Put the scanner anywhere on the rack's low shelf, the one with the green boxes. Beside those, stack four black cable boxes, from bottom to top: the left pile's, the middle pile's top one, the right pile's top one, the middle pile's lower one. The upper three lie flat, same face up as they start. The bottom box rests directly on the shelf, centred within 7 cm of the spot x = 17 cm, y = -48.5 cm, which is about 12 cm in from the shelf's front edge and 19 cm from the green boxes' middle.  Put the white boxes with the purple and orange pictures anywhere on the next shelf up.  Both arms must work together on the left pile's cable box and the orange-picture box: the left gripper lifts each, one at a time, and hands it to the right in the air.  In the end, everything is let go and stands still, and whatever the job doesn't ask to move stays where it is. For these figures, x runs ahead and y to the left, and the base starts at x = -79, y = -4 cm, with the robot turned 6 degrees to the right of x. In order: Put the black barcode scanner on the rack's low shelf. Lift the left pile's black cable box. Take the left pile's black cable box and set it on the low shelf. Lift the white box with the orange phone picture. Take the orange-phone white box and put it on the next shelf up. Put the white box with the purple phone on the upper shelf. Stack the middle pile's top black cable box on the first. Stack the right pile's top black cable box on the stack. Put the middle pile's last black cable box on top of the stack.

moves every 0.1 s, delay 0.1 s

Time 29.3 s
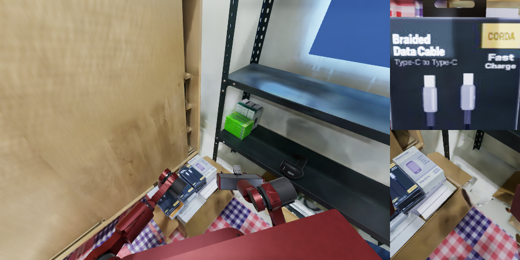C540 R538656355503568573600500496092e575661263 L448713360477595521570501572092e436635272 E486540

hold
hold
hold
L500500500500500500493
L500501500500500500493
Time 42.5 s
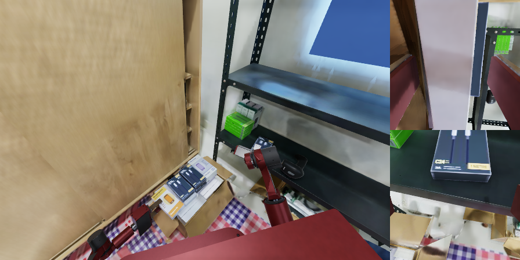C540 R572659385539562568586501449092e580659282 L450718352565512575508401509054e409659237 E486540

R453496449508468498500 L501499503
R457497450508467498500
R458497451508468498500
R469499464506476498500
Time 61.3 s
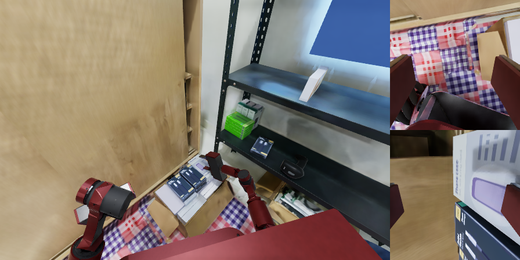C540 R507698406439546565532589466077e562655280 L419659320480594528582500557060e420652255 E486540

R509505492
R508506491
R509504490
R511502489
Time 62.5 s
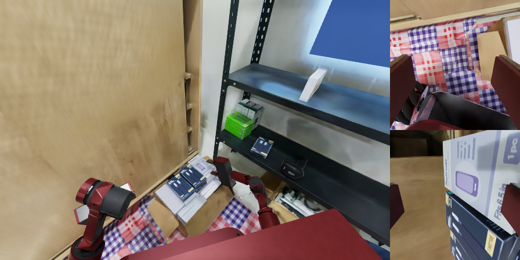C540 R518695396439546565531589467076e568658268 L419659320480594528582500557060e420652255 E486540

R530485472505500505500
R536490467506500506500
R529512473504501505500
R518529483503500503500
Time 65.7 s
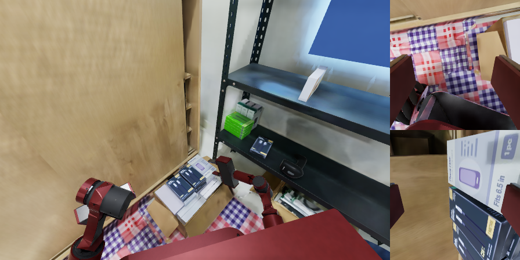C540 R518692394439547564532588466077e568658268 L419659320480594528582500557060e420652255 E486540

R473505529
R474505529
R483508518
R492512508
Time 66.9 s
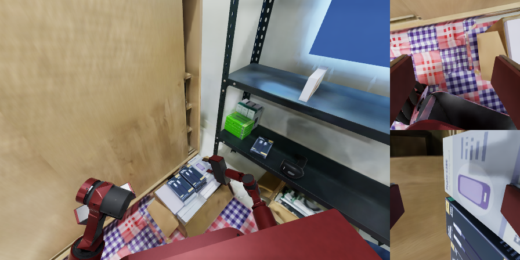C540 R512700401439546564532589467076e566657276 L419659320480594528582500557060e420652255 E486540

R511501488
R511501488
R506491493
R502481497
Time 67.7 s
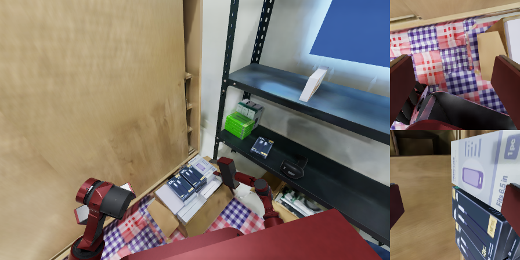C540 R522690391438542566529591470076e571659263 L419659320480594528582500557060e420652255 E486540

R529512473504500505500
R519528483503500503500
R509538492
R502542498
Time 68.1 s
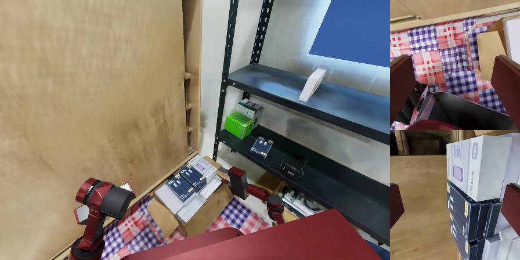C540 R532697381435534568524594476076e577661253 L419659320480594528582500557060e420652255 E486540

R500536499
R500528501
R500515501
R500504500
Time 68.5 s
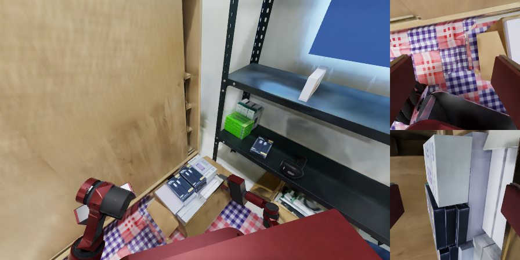C540 R533710380435534568524594476076e577661255 L419659320480594528582500557060e420652255 E486540

hold
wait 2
R498491501499500499500
R497483502498500499500
R494468504497500497500
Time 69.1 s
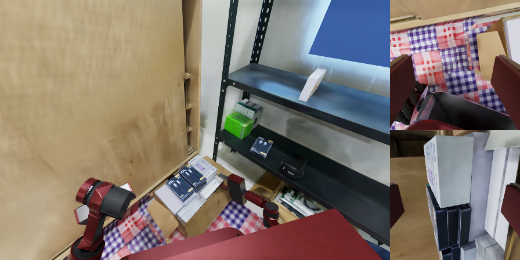C540 R533708381436535568523594474076e577661255 L419659320480594528582500557060e420652255 E486540

R492456505496500495500
R490450507496499494500
R488447508496499494500
R486475513497499496500
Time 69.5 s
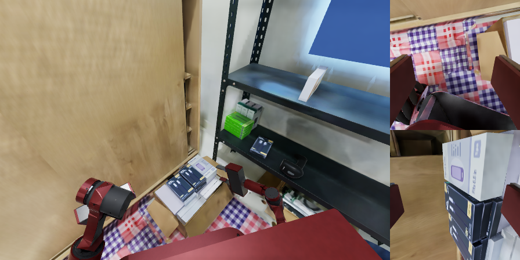C540 R529689383438543565529590467077e576661256 L419659320480594528582500557060e420652255 E486540

R483504516499499497500
R486516513
R490516510
R495510505
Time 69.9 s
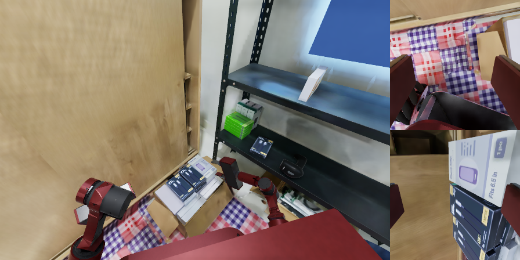C540 R523690389439547564533588466077e572660263 L419659320480594528582500557060e420652255 E486540

R498502502
hold
hold
hold
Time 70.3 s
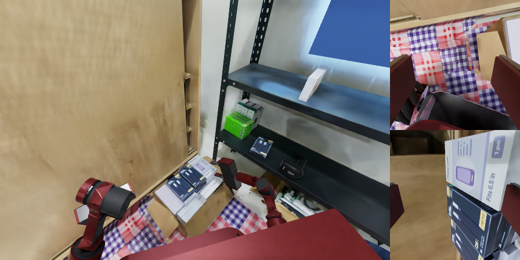C540 R522691390439547564532588466077e572660265 L419659320480594528582500557060e420652255 E486540

hold
R494502507
R487504514
R480504522
R475505527
R473505528
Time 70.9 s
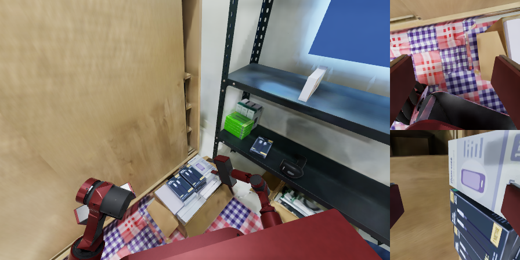C540 R516693397439547564532588466077e569658271 L419659320480594528582500557060e420652255 E486540

R474505528
R484509518
R493512509
R501512499
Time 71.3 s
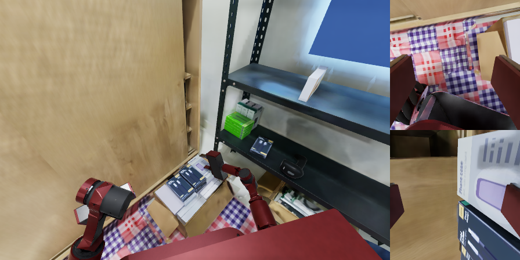C540 R508697406439547564533588466077e565656280 L419659320480594528582500557060e420652255 E486540

R505509494
R507509492
R508509492
R509505490
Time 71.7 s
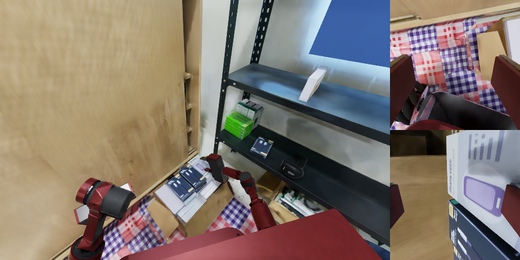C540 R509700404439546564532589466076e566656279 L419659320480594528582500557060e420652255 E486540

R511503488
R512502488
R512502488
R511502487
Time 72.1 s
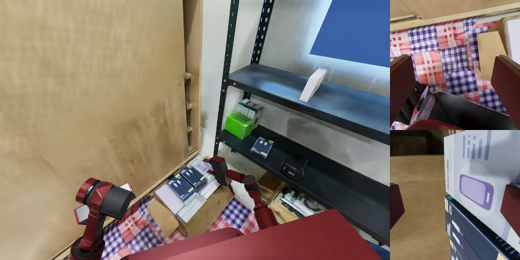C540 R513700400439546565531589467076e568658274 L419659320480594528582500557060e420652255 E486540

R511502488
R507492492
R502481497
R510477491502501502500
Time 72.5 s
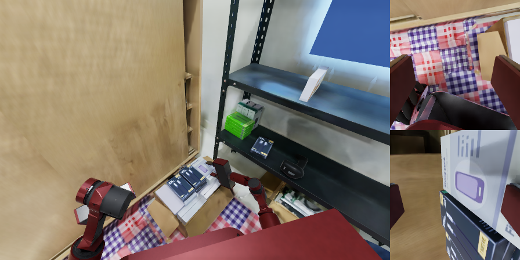C540 R517698395439547564532588466076e570659269 L419659320480594528582500557060e420652255 E486540

R520477482504501503500
R530484471504500505500
R536488467506500506500
R529510474505500505500
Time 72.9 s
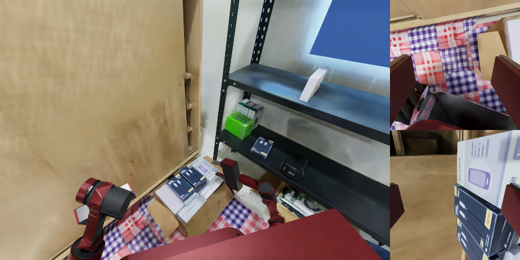C540 R526689387437539567527592472076e574660260 L419659320480594528582500557060e420652255 E486540

R519528483502500503500
R509538492
R503541498
R500535500
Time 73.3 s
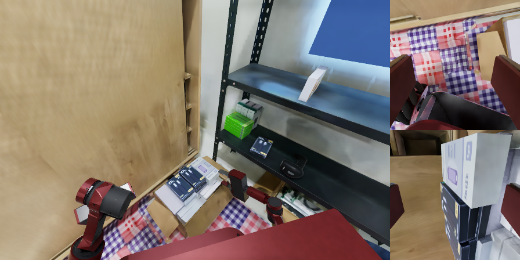C540 R533701380435535568524594475076e579661253 L419659320480594528582500557060e420652255 E486540

R500528500
R500515500
R500504500
hold
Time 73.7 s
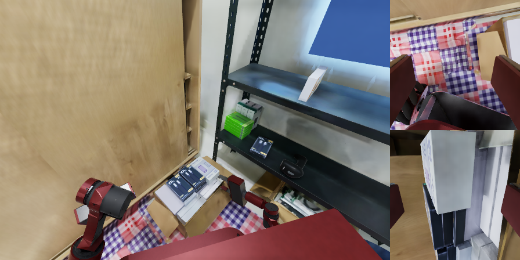C540 R533711380435535568524594475076e578661256 L419659320480594528582500557059e420652255 E486540

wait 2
R495503508
R489506515501499500500
R486507519
R485507519
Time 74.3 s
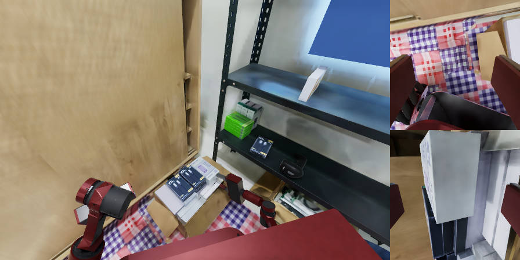C540 R530712384435534568524594475076e576660260 L419659320480594528582500557059e420652255 E486540

R485507517
R486506516
R487506514
R488505513
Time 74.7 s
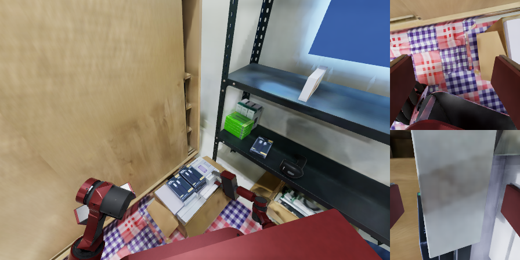C540 R525715390435534568524594476076e573660268 L419659320480594528582500557059e420652255 E486540

R493503507
R498500503
hold
hold
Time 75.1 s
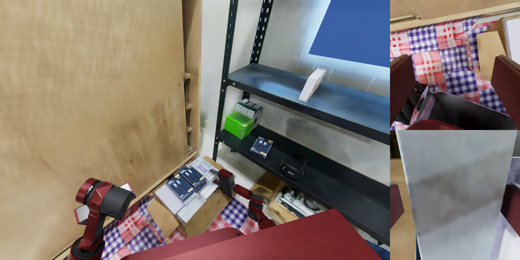C540 R522716394435534568524594476077e572659273 L419659320480594528582500557059e420652255 E486540

hold
R500500499500500500460
R500500500500500500460
R500500500500500500460
R500500500500500500460
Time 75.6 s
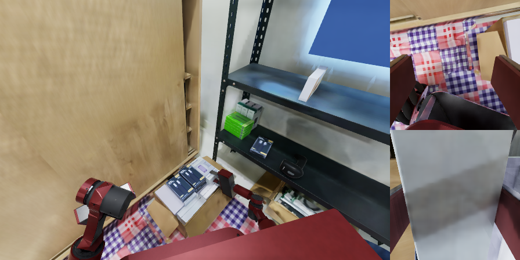C540 R522716394435534568524594476057e572659273 L419659320480594528582500557059e420652255 E486540

R500500500500500500460
hold
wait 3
R501492499
R502483498
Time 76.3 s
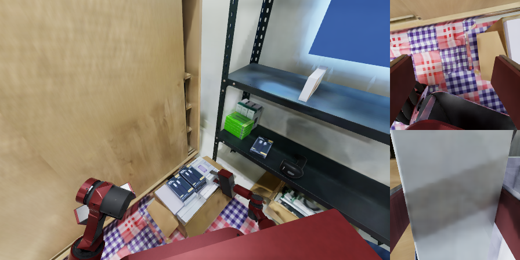C540 R522716394435534568524594476057e572659272 L419659320480594528582500557059e420652255 E486540

R503475497
R503469496500499500460
R503467496500499500460
R504467496500500499460
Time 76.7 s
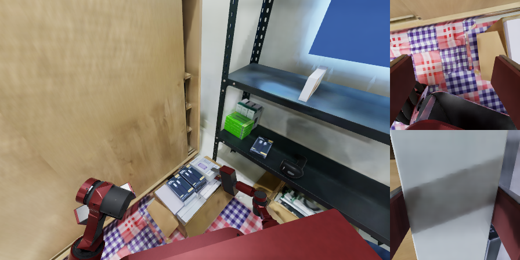C540 R523705392435534567523594475053e573660267 L419659320480594528582500557059e420652255 E486540

R503473496501500499460
R502478497
R502489498
R501497500
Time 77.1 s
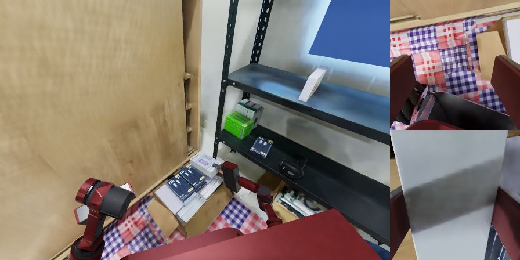C540 R524695391435534568524594475053e574660263 L419659320480594528582500557059e420652255 E486540

hold
hold
hold
R502489498501501501490
R504479495501503501490
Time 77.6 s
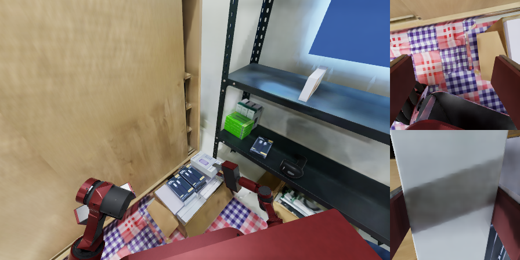C540 R525694391435534568524594476053e574660262 L419659320480594528582500557059e420652255 E486540

R508461492502505502490
R511447489504507502490
R513439487505508502490
R513435486505508503490
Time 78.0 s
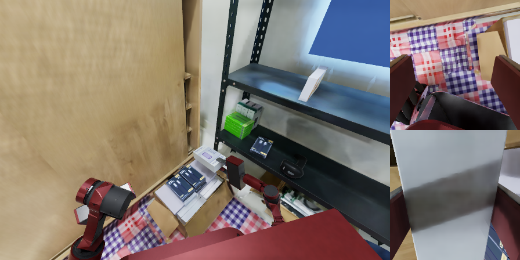C540 R529676387440529574519596478053e571660255 L419659320480594528582500557059e420652255 E486540

R513433486504508503490
R513433486504508503490
R513433488504508502490
R512432489504508502490
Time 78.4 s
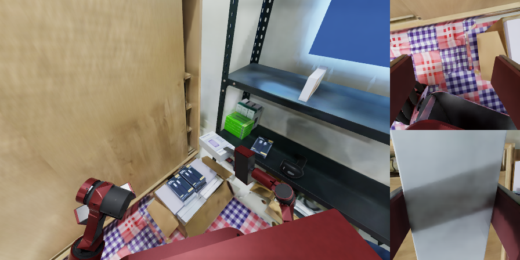C540 R534647382448523582513597481052e564657248 L419659320480594528582500557059e420652255 E486540

R510431490504507502490
R509431491503506502490
R509430492502506501490
R508429494502506501490
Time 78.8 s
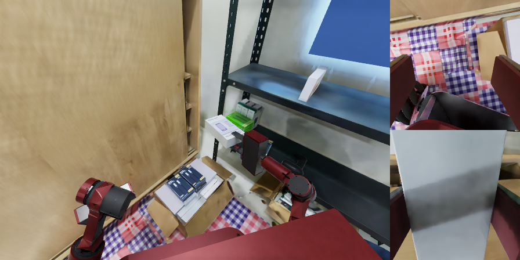C540 R539619377456518588508598484052e553653254 L419659320480594528582500557059e420652255 E486540

R506428496502505501490e475486559
R505429496502505501490e476478573
R506428497502505500490
R505427497501504500490
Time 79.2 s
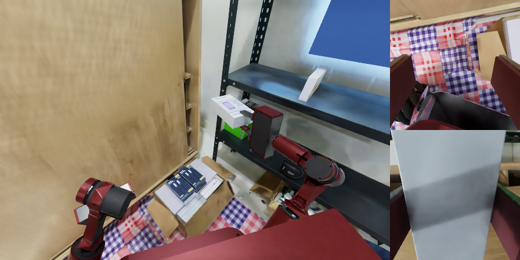C540 R542590375463517592506599484052e542645279 L419659320480594528582500557059e420652255 E486540

R504430497501504500490
R504433497502504501490
R503450498
R502466499501502500490e498463536
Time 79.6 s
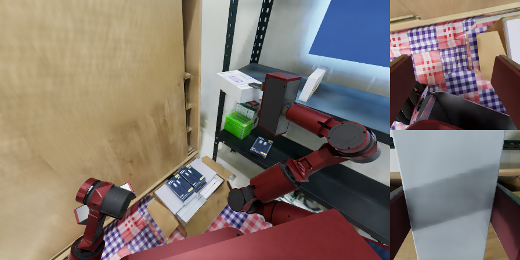C540 R543563374468516593505599485052e533623310 L419659320480594528582500557059e420652255 E486540

R501483500e502482519
R501494500
hold
hold
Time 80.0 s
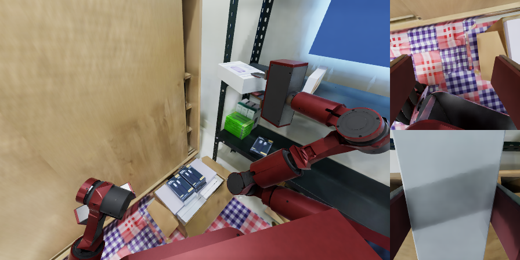C540 R543557374469516594505599485052e533616318 L419659320480594528582500557059e420652255 E486540

hold
R507503510501506500490
R514505520502513500490
R524510533503522500490
R531513542504529500490
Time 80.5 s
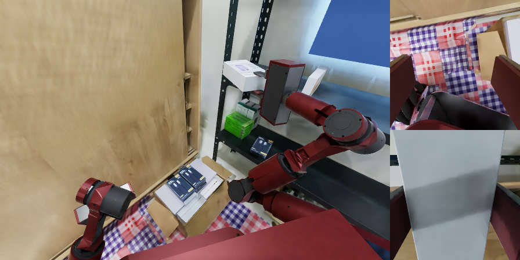C540 R547558378479514597504599486052e534620315 L419659320480594528582500557059e420652255 E486540

R534515545504532499490
R535514546504532498490
R526515536503525498490
R519517525502518498490
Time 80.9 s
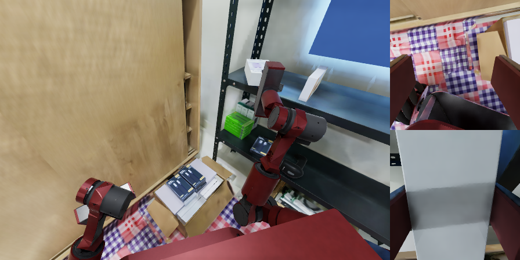C540 R561563397523508597497600492051e538632304 L419659320480594528582500557059e420652255 E486540

R510517513501509499490
R503517503
R500509500
R500503500
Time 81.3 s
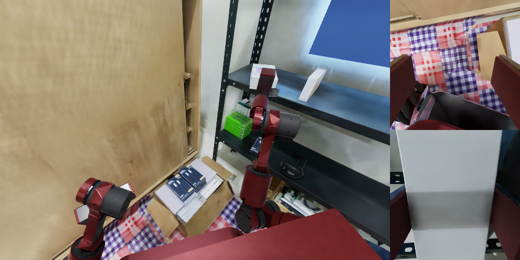C540 R566571404539506592498600494051e540636301 L419659320480594528582500557059e420652255 E486540

hold
hold
R500500500500500500526
R500500500500500500526
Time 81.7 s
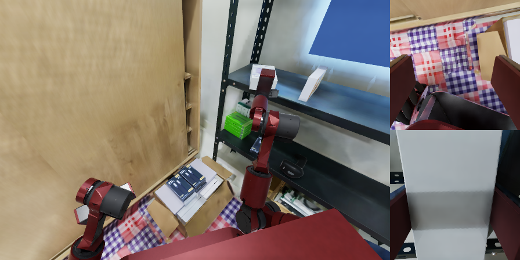C540 R566571404539506592498600494055e540637301 L419659320480594528582500557059e420652255 E486540

R500501500500500500516
hold
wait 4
R497500493
R494500486
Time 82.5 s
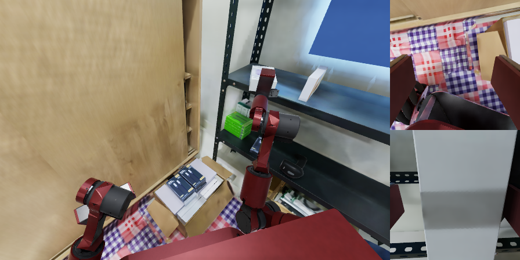C540 R565570403539505592498600495076e540637300 L419659320480594528582500557059e420652255 E486540

R493500483
R493501483
R496491490
R499481498
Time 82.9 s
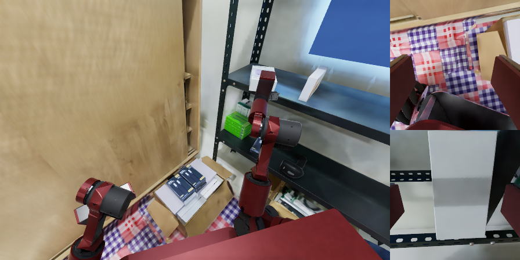C540 R563570397538506592498600495076e537637297 L419659320480594528582500557059e420652255 E486540

R500476500
R500476500
R503486508
R507496516
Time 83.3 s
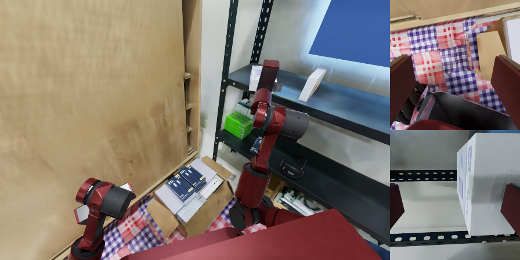C540 R563561397539505592498600495076e534631302 L419659320480594528582500557059e420652255 E486540

R509500521
R510499524
R511500524
R511500524
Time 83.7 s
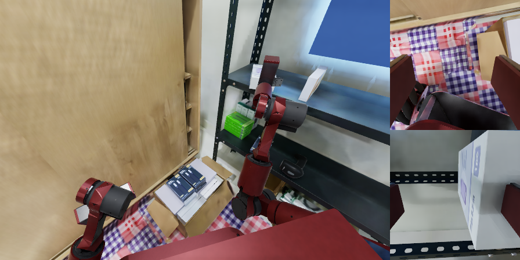C540 R567561406539506592498600495076e537629308 L419659320480594528582500557059e420652255 E486540

R509500522
R509500520
R505500511
R502500503
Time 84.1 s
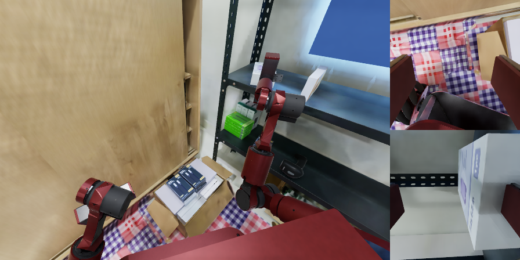C540 R570561414539506592498600495076e541628313 L419659320480594528582500557059e420652255 E486540

hold
hold
R496501491500498498516
R491503481499496496516
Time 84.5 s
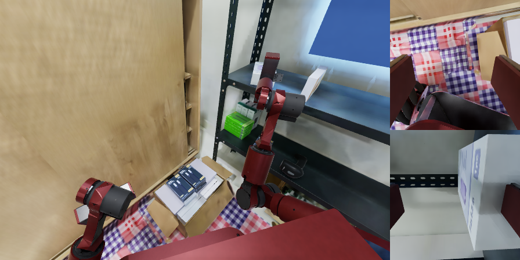C540 R570561414538505592499600495082e541629313 L419659320480594528582500557059e420652255 E486540

R484505464499493493500
R479507451498491490500
R474515446497488487500
R472522444497486484500
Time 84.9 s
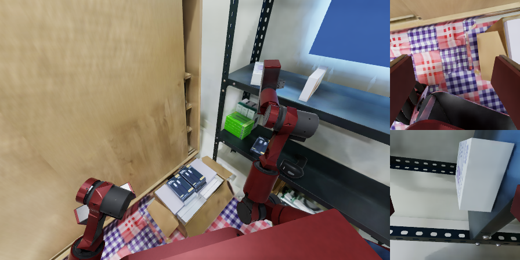C540 R563563398528503596512599493092e543636304 L419659320480594528582500557059e420652255 E486540

R474540456496483481500
R475555468495479478500
R478563479494479476500
R481566485494479476500
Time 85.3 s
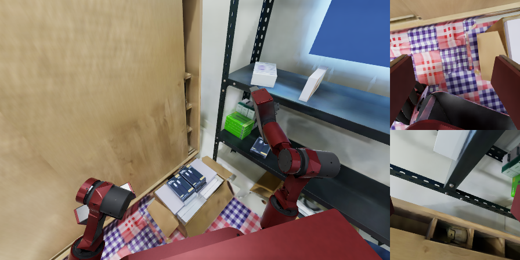C540 R551580381502505600542590495092e560651288 L419659320480594528582500557059e420652255 E486540

R481568487495479476500
R482568486495479476500
R479567486494480476500
R476564487495480476500
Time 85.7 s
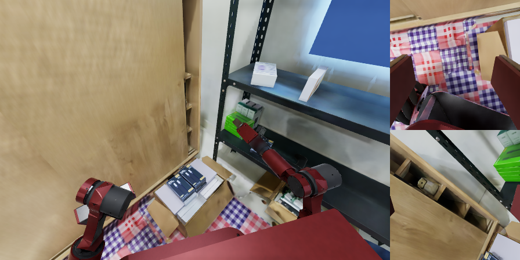C540 R542608375475517595571570507092e594660277 L419659320480594528582500557059e420652255 E486540

R471563488495480477500
R469562489495481478500
R464558488496481479500
R461555489496482480500
